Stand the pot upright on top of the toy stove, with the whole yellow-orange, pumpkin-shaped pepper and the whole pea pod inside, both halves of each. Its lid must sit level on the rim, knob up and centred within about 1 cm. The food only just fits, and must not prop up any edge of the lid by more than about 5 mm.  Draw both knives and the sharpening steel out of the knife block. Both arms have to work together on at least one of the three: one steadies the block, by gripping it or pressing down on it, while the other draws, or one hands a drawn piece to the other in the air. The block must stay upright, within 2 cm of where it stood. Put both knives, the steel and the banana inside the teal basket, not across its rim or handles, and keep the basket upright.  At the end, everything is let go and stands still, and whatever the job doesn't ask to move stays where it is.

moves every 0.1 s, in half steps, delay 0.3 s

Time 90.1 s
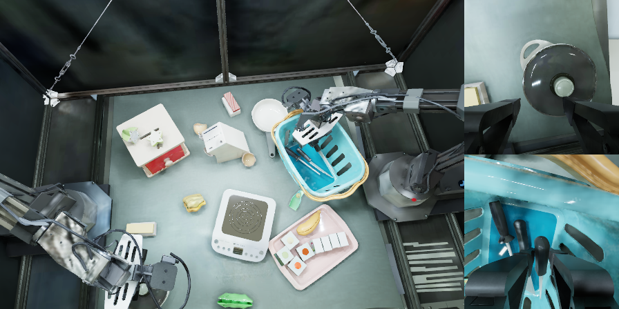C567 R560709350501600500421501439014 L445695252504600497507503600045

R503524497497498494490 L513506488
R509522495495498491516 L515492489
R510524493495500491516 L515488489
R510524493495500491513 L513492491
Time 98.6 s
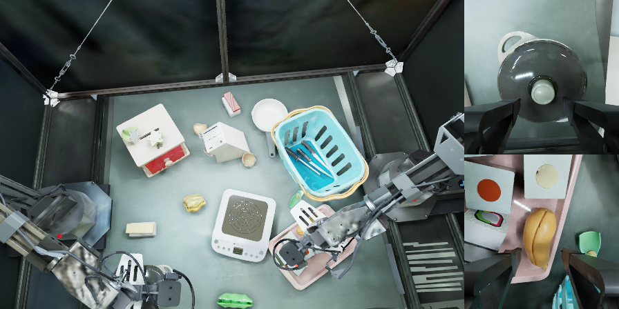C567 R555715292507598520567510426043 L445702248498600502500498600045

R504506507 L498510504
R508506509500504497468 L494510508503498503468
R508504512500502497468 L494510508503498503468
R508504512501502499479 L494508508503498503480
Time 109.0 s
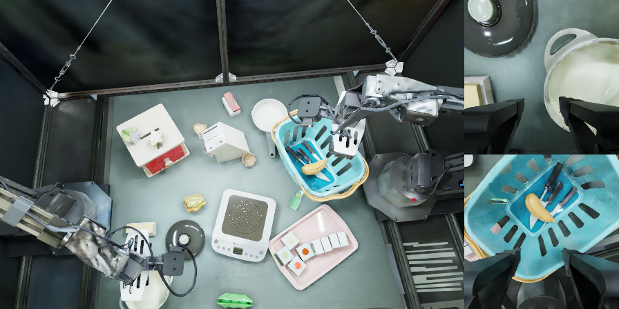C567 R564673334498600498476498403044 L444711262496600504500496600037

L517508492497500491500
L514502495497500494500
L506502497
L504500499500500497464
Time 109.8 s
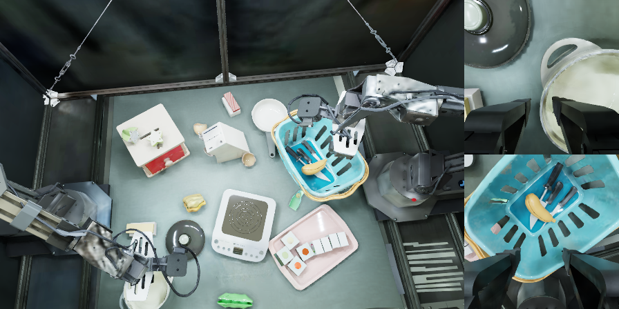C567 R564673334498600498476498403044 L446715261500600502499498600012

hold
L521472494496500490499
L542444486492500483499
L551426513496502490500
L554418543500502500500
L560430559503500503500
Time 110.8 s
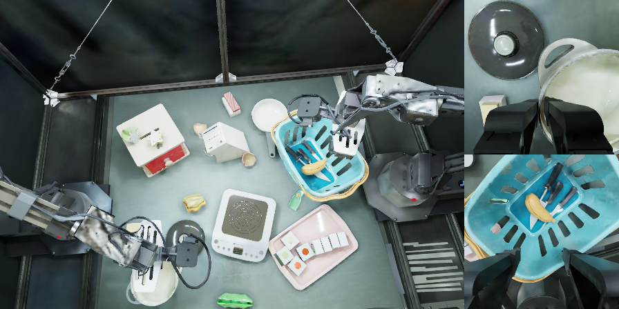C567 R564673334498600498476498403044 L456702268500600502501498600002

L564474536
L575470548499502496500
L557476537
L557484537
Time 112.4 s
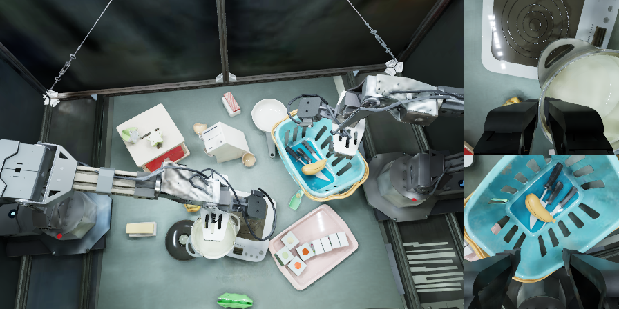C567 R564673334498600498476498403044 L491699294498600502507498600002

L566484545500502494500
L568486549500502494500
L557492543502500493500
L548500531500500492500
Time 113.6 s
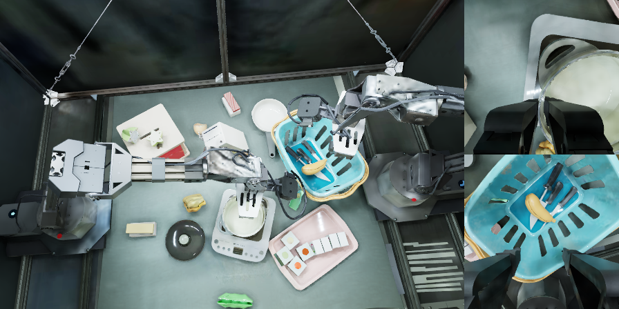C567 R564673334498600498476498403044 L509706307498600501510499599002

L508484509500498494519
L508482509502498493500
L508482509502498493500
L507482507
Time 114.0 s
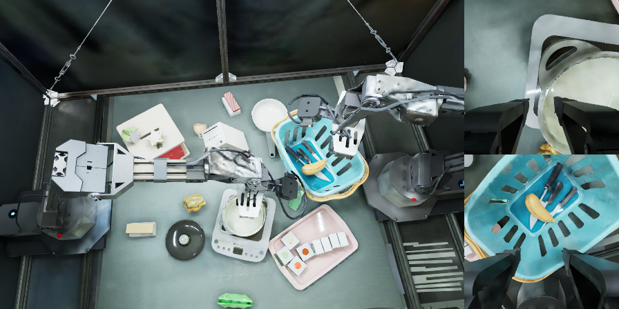C567 R564673334498600498476498403044 L509707307497600502510499599028

L504482507
L504482507
L505480509
L518452508500498489500
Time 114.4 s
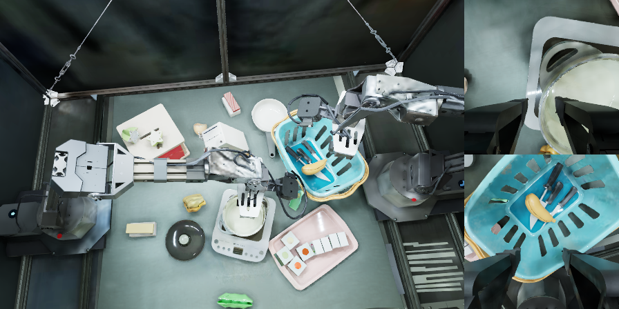C567 R564673334498600498476498403044 L510708307498600502510498599028

L531424510502498482500
L521408499501500483500
L506398489500502486500
L494414462499502487500
L489432436498502489500
L486450415495504491500
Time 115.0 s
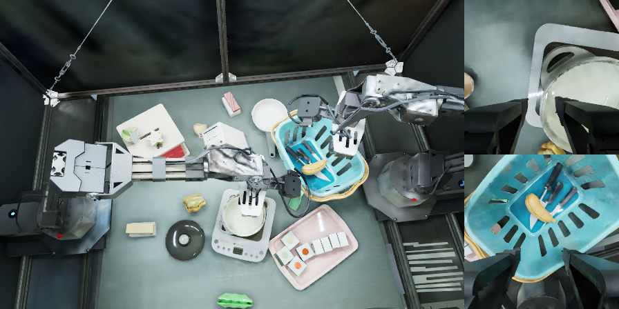C567 R564673334498600498476498403044 L511701307500600502510498599028

L488460432495504491500
L489460436495502489518
L490460433496500487518
L490456422495502486510
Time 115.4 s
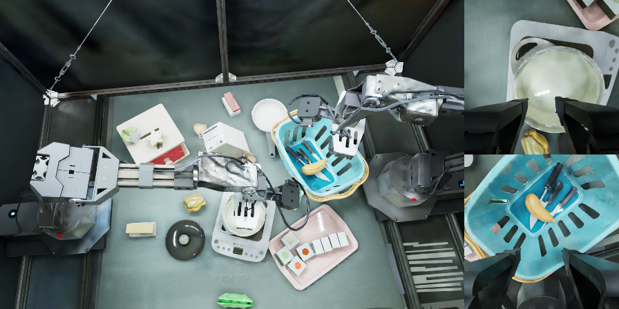C567 R564673334498600498476498403044 L508697295501600500512500599028

L495460439496504487500
L492460439496504487500
L491460435496500487500
L490458425495502486500
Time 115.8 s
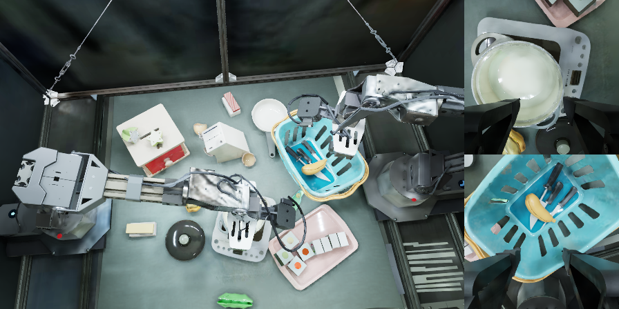C567 R564673334498600498476498403044 L506695285503600498512502599046

L489466415493504484500
L489476415493504484500
L490482419492504486500
L490496425493504487500
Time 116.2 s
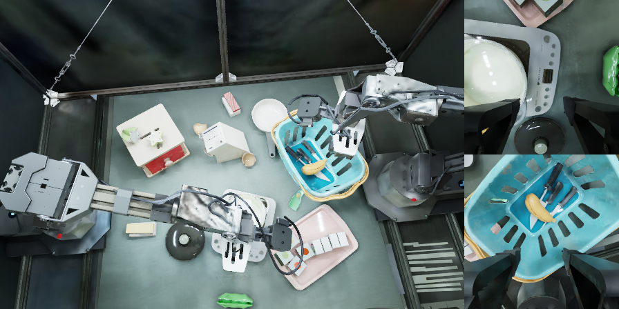C567 R564673334498600498476498403044 L504694271507600496513503599046

L491510432493502487500
L492518430493502487500
L497504453495502489500
L499508458495502491500
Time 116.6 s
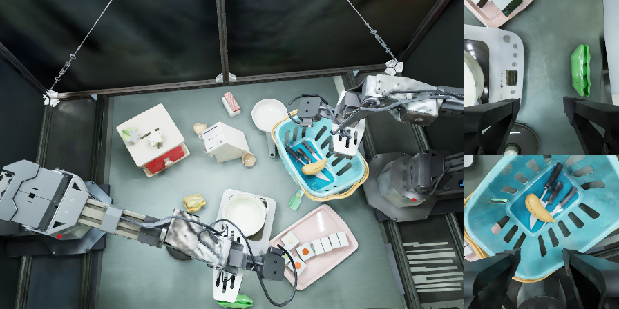C567 R564673334498600498476498403044 L501698258511599493515506599046

L498514460495502491500
L498518460495502491500
L498518460496502493500
L501510472497502494500
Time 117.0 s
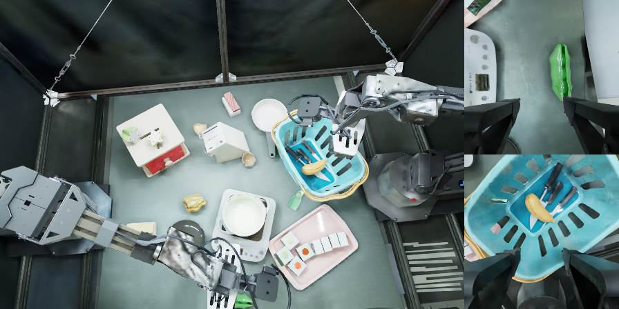C567 R564673334498600498476498403044 L500701251514599490516507598046

L503508483497500494500
L506508489497500494500
L506508492497500494500
L507504490497500494500
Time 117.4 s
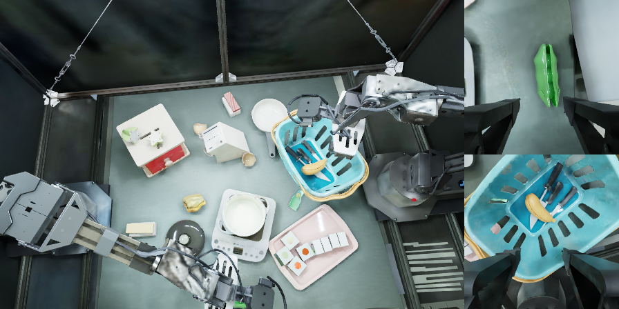C567 R564673334498600498476498403044 L499706245516598489518508598046

L506502492
L506502492
L504498493
L506496495496500496500
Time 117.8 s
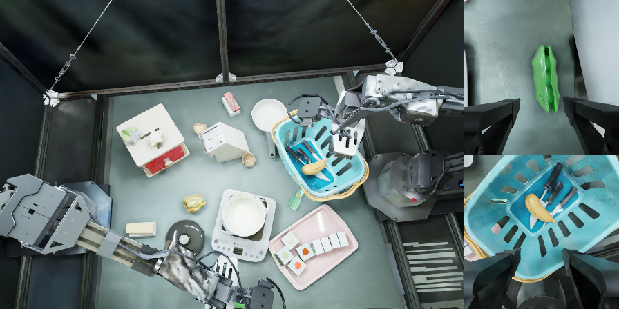C567 R564673334498600498476498403044 L499709244517598488518509598046

L506498497497500494500
L506494497497500494500
L504492496
L506488497
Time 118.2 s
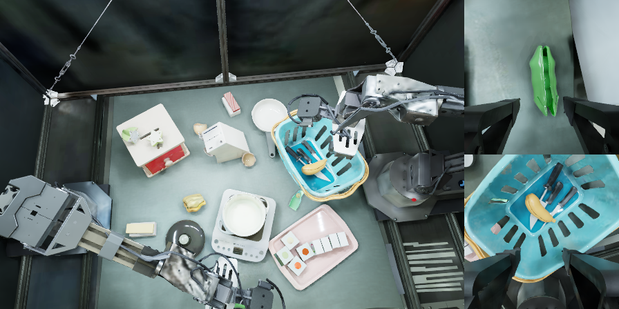C567 R564673334498600498476498403044 L499711243518598488517509598046

L504488499
L504488499
L506488497
L504488496
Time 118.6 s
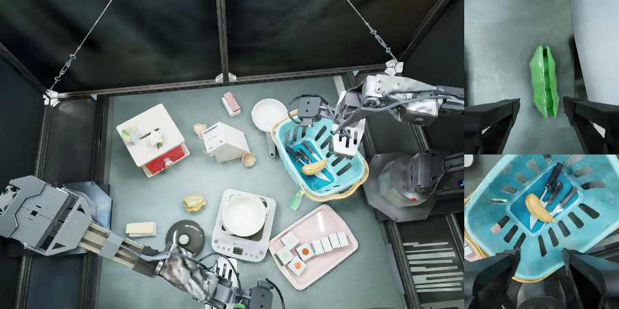C567 R564673334498600498476498403044 L500712243519597487518509598046

L503488497
L504488499
L504488499
L504488499
L504488499
L504488499
L504488499
L503490500
L503490497
L503490497
L503490500
L503490500
L503490500
L501490499
L501490499
L501492499
L503492500
L501492499
L501496501
L501498499
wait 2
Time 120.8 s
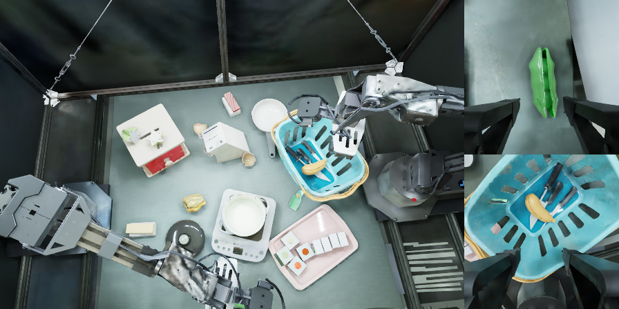C567 R564673334498600498476498403044 L500711243520597487518510598046

L497518500501500504500
L493540501504502507500
L497552497503502506500
L502558496
L503558494
L503558494
L504542493501500501500
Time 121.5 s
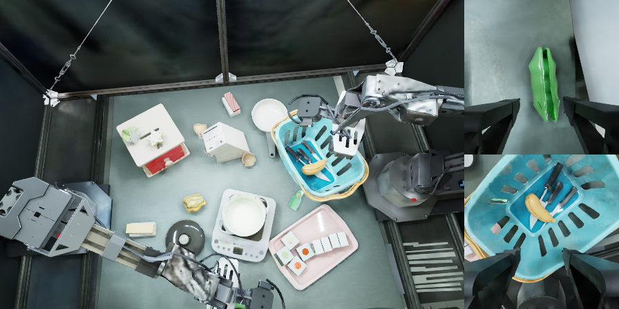C567 R564673334498600498476498403044 L501715243519597487518509598046

L507526493499500499500
L504516493
L500516497
L497516500500500503470
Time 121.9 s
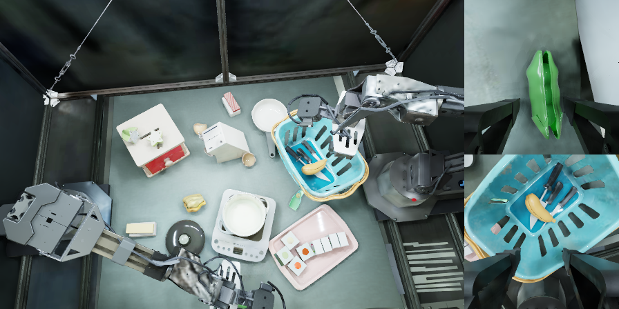C567 R564673334498600498476498403044 L502720242520597487518510598046

L496518501501500504470
L497516500503500503482
L497518503503500503484
L496518501503500503484
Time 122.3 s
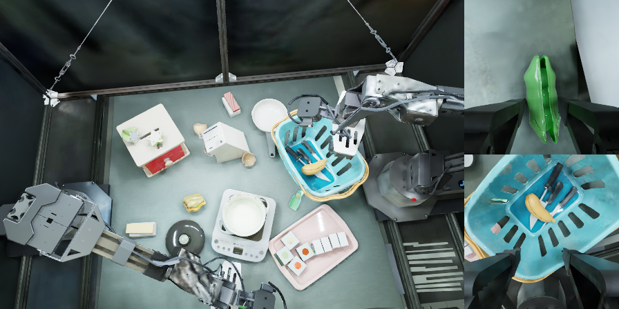C567 R564673334498600498476498403044 L502720241521597486518510598032

L496518501501500504484
L503494506500498500490
L507472510499496496490
L514440512497498494490
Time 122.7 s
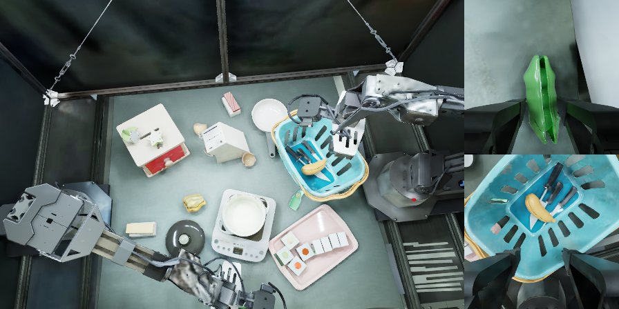C567 R564673334498600498476498403044 L502720241521597486519510598032

L521412516497498491490
L516422543503492497490
L509436565510488502490
L502450581514486506490
L503462565511490503490
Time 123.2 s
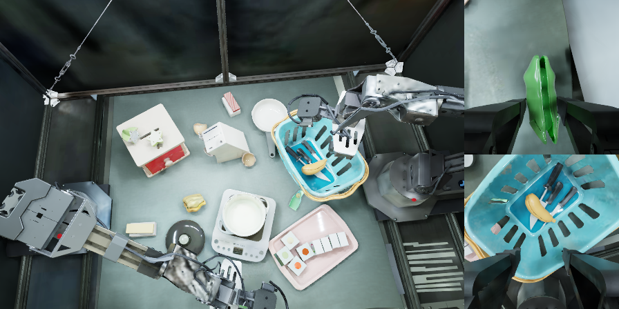C567 R564673334498600498476498403044 L503711243523596486519510598032

L509450574511486500490
L514434588514484500490
L518422610518480499490
L519422619520478498490
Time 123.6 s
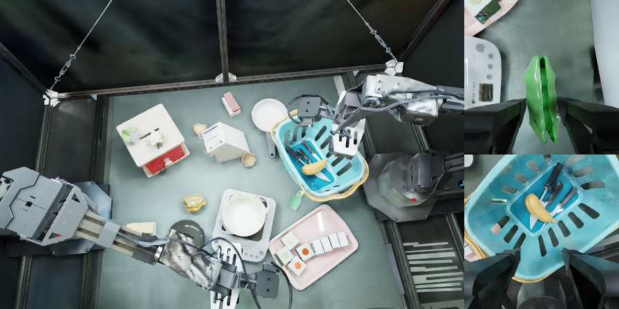C567 R564673334498600498476498403044 L503703255520598495513502599032

L517446612518480499490
L516470600517482501490
L515486592516484502490
L513504587514484500490
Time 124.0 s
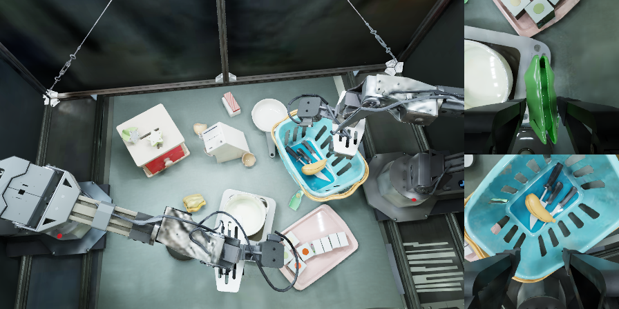C567 R564673334498600498476498403044 L505691273519598508503491600032

L510518578513486502490
L506528568511486503490
L504534557510488505490
L500532541507492504490
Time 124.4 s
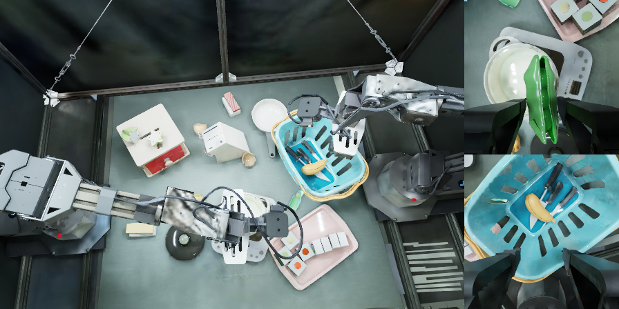C567 R564673334498600498476498403044 L507689287519597517496483599032

L500532535507494504490
L499532531507492504490
L499532528504492504490
L499532528504494504490
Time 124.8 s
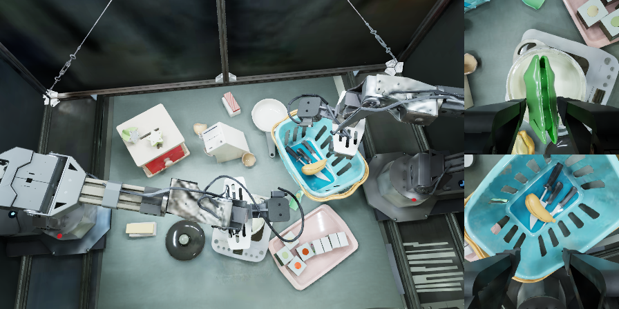C567 R564673334498600498476498403044 L508691294519596522492479598032

L499530525504494504490
L499528525504494504490
L498526518503494506490
L498520516503496503490
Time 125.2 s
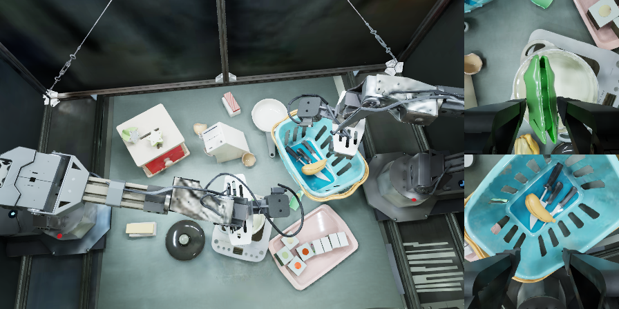C567 R564673334498600498476498403044 L508693297518595524490477597032

L498514510
L498510510
L498506507
L498506507
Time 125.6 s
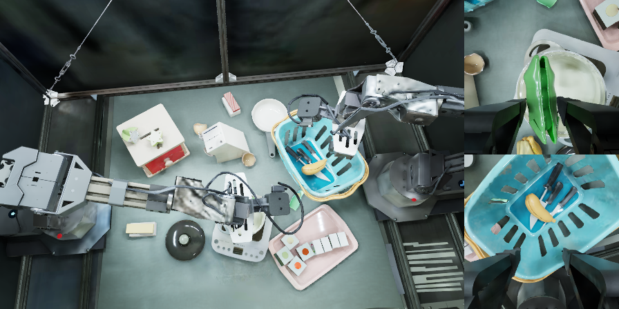C567 R564673334498600498476498403044 L508694298518595525490476597032

L498508507
L498508507
L498508507
L501508507
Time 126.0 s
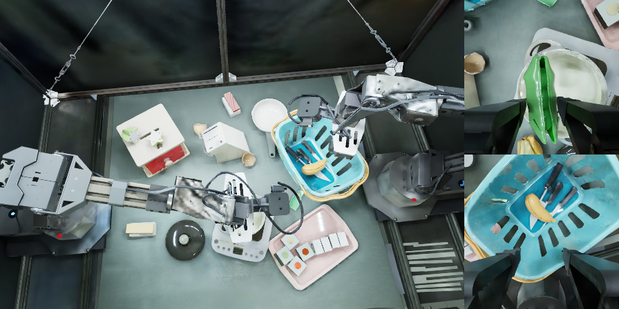C567 R564673334498600498476498403044 L508694298517595525490476597032

L501508507
L498508507
L498508507
L501508507
L501508507
L498508507
L498508507
L501508507
L501508507
L498508507
L498508507
L501508507
L501508507
L498508507
L498508507
L501508507
L501508507
L498508507
L498508507
L501508507
L501508507
L498508507
L498508507
L501508507
L501508507
L498512507
L496518507
L496522507
L496520507
L498512507
L501508507
L501508507
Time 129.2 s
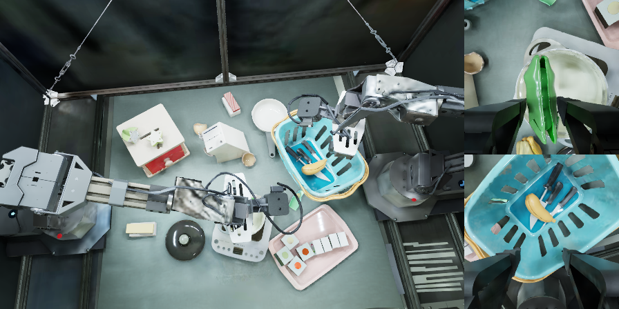C567 R564673334498600498476498403044 L508696298518595525490476597032

L501506507
L503506506
L503506506
L504506507
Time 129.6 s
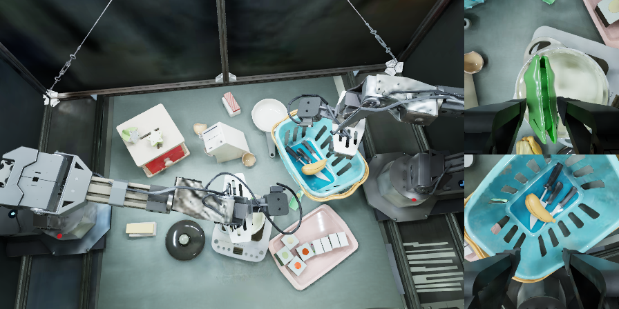C567 R564673334498600498476498403044 L507696298517595525490476597032

L504506507
L504506507
L503508506
L503508506
L503508506
L503508506
L503508506
L503504506
L501500504
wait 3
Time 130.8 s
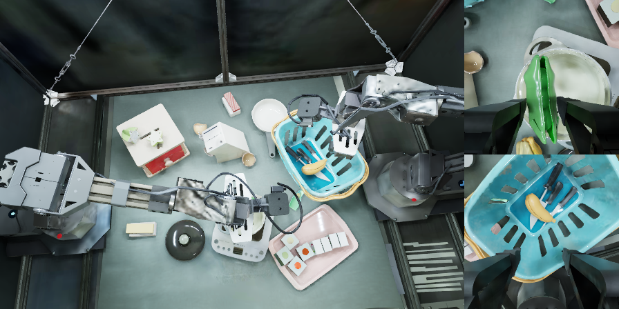C567 R564673334498600498476498403044 L508697299516595526489476596032

L508512503
L515522505498498504490
L498538504498498513490
L476546503498500518490
L476546501500500514490
L483548502500500508490
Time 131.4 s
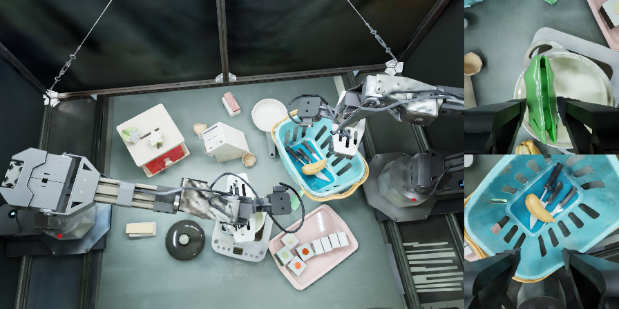C567 R564673334498600498476498403044 L509700299513596526489476596032

L489548500
L493548501
L499532501500500500490
L503518500500500497490
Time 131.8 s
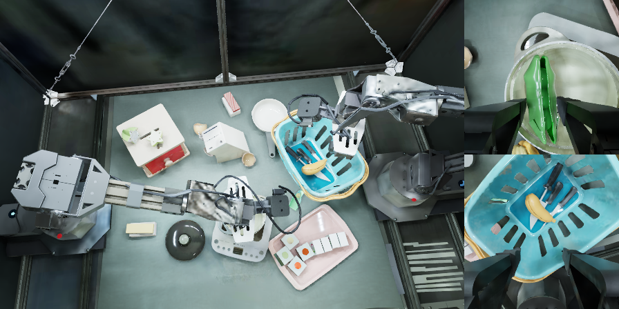C567 R564673334498600498476498403044 L507706299509596526490475596032

L501510501
L496508501
L493510501499500501514
L493510501500500503507
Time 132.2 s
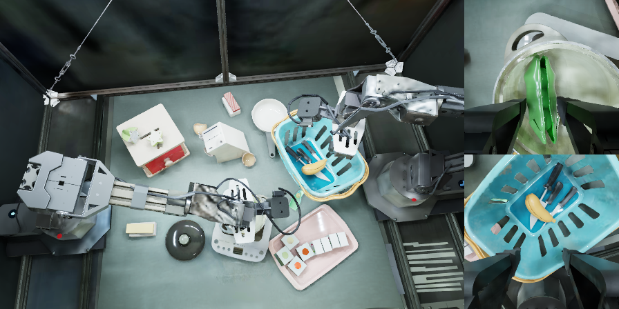C567 R564673334498600498476498403044 L508709299511596525490476596032

L491508503
L492508500
L492508500
L492506500
